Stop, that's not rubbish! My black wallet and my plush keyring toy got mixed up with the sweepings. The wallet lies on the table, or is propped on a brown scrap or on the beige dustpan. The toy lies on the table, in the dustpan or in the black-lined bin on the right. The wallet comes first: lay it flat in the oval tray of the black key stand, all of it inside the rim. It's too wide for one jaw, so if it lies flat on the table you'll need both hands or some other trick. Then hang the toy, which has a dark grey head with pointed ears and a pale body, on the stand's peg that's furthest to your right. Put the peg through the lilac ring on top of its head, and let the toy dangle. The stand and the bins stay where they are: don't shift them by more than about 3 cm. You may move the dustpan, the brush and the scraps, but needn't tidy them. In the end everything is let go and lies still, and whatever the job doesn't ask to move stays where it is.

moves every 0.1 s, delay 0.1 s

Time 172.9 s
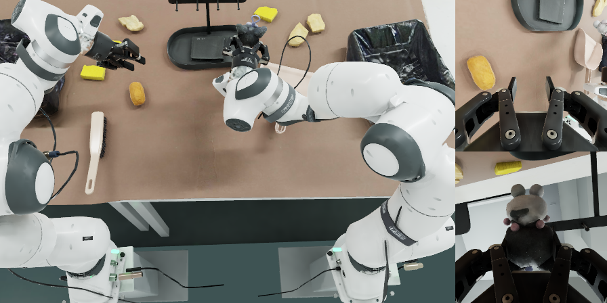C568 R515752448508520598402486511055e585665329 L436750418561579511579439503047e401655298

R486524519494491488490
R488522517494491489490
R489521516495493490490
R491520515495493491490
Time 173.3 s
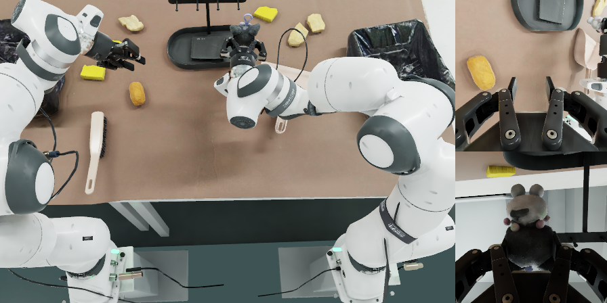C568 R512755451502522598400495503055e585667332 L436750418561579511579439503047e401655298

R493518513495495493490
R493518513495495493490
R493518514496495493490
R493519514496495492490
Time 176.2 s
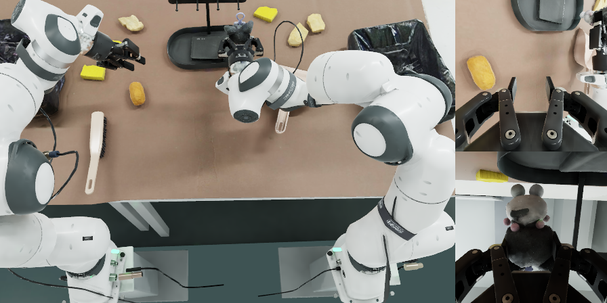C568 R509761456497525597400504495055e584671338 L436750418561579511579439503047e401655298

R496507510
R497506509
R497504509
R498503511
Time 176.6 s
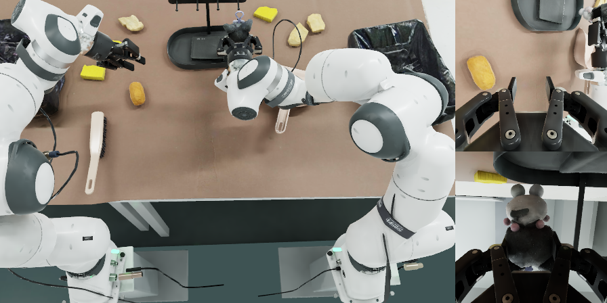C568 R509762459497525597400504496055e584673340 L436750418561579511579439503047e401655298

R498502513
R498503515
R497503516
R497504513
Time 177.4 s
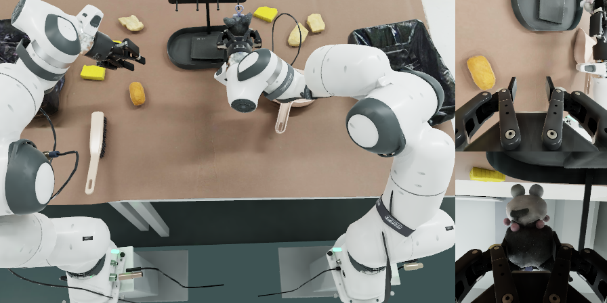C568 R509762465498525597400504496055e583675343 L436750418561579511579439503047e401655298

R497504512
R497504510
R497505508
R497504507
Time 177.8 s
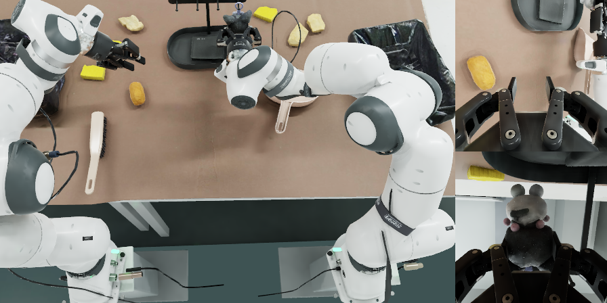C568 R509762467498525597400504496055e583677344 L436750418561579511579439503047e401655298

R498504505
R498503504
R498503503
R498502502
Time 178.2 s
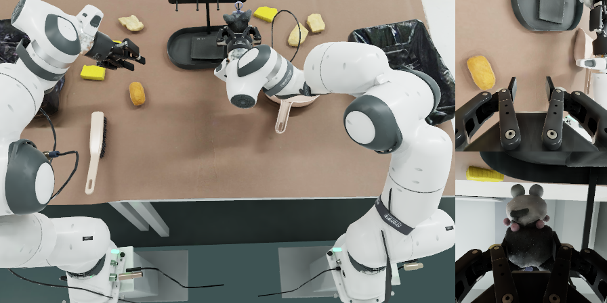C568 R508762468497525597400505496055e583677345 L436750418561579511579439503047e401655298

R498502502
R498502502
R498502502
R498502502
R499501502
R499501501
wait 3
R499502501
R499503501
R500505501
R500506501
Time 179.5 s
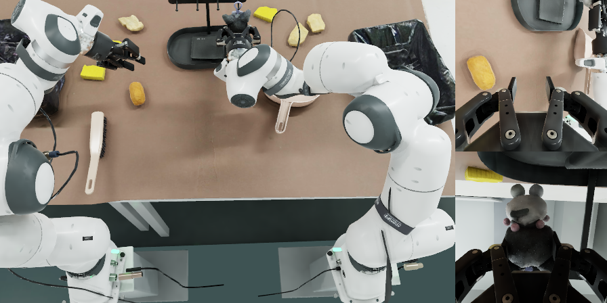C568 R508763468497526597400505495055e583678345 L436750418561579511579439503047e401655298

R500505501500500500532
R500503500500500500532
R499503500500500500532
R499503499500500500524
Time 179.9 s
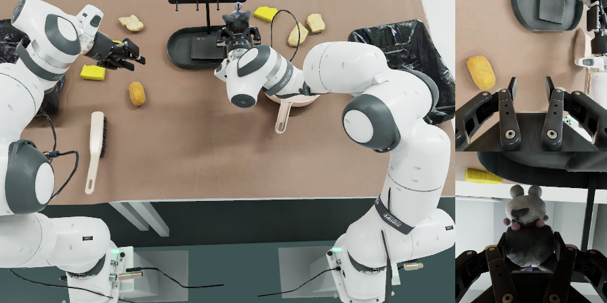C568 R508764469497526597400506495075e583678346 L436750418561579511579439503047e401655298

R500502500500500500512
hold
R501500499
R500500497
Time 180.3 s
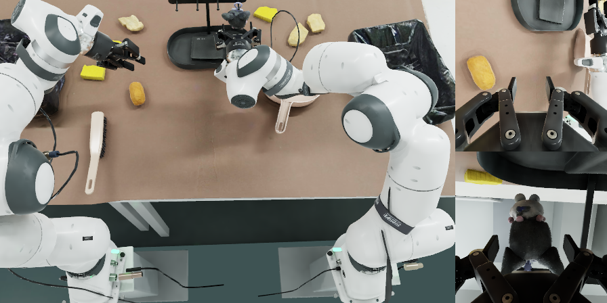C568 R508764468497526597400506495087e583678346 L436750418561579511579439503047e401655298

R500498489
R501496482
R502493473
R505491466
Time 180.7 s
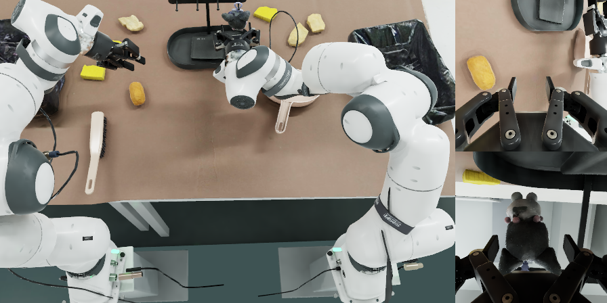C568 R506765467496526596400506494087e582677345 L436750418561579511579439503047e401655298

R508489455
R511489448
R514490455500504502500
R515491456501504502500
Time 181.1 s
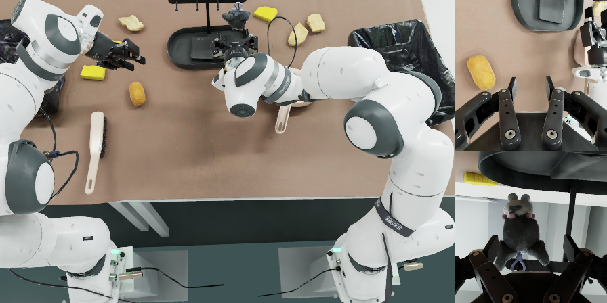C568 R505764457494527596401507491087e582674341 L436750418561579511579439503047e401655298

R516493461501504502500
R516495463501505502500
R516495466501505502500
R515495470501505502500
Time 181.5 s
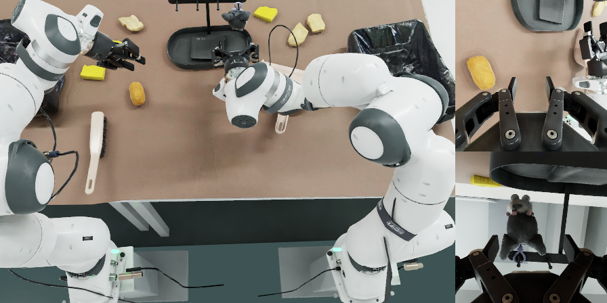C568 R505763450494527596401508491087e583670336 L436750418561579511579439503047e401655298

R514495474501504503500
R514495477501504503500
R514495478501505503500
R514495478501505502500
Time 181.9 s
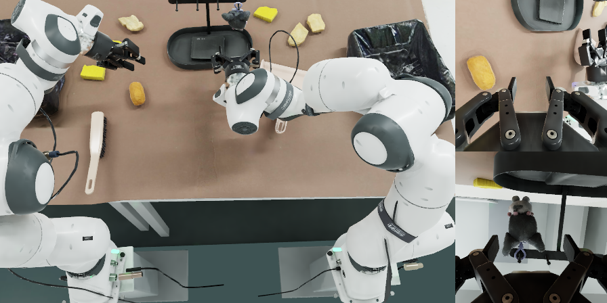C568 R506763446493527596401507491087e583668333 L436750418561579511579439503047e401655298

R513494478502505502500
R513494479502504502500
R514494482502504502500
R514494485501504502500
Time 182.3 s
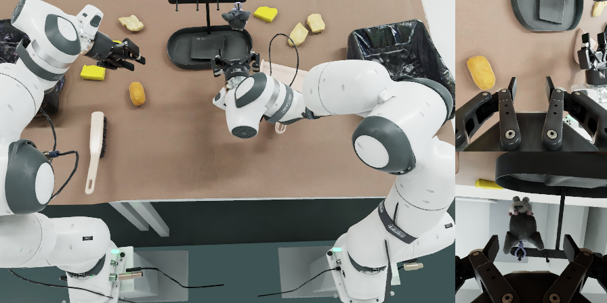C568 R506763443493527596401508491087e583667332 L436750418561579511579439503047e401655298

R514494487501504502500
R513495488501505503500
R513495488501505503500
R513496488501504502500
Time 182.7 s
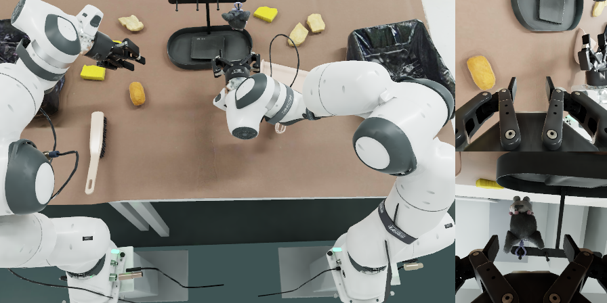C568 R506763443494527596401507491087e583667331 L436750418561579511579439503047e401655298

R513495488501504502500
R513495488501504502500
R513495488501504502500
R513495488501504502500
R513495488501504502500
R511495489501504502500
R508496492
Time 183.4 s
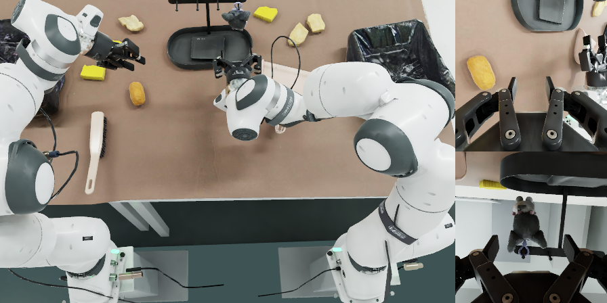C568 R508762441496527596400506494087e583666330 L436750418561579511579439503047e401655298

R505498496
R503500499
R502501501
R502502501
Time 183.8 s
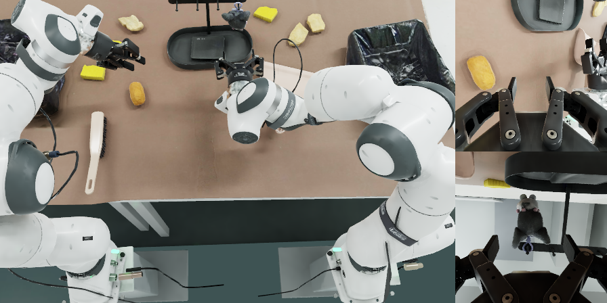C568 R509762440497526597400506495087e583665328 L436750418561579511579439503047e401655298

hold
hold
hold
hold
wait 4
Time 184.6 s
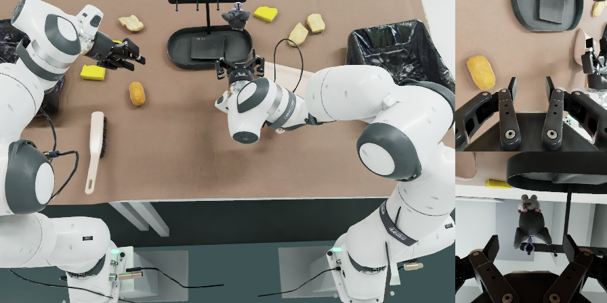C568 R510762440497526597400505496087e583665328 L436750418561579511579439503047e401655298

hold
hold
hold
hold
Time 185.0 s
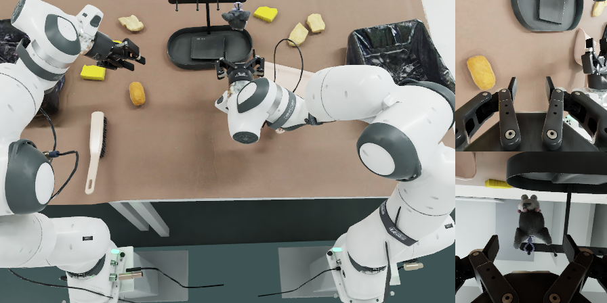C568 R509762440497526597400505496087e583665328 L436750418561579511579439503047e401655298

hold
hold
hold
hold
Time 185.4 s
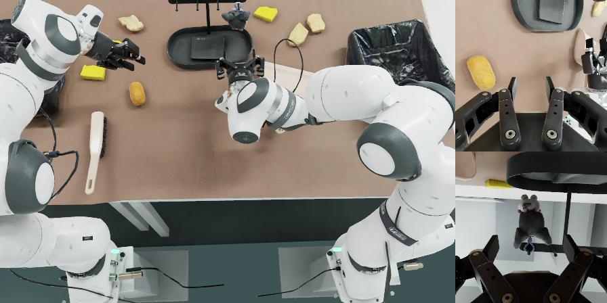C568 R509762440497526597400505496087e583665328 L436750418561579511579439503047e401655298

hold
hold
hold
hold
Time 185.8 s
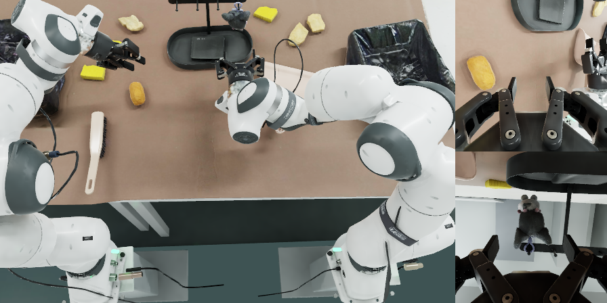C568 R509762440497526597400505496087e583665328 L436750418561579511579439503047e401655298

done
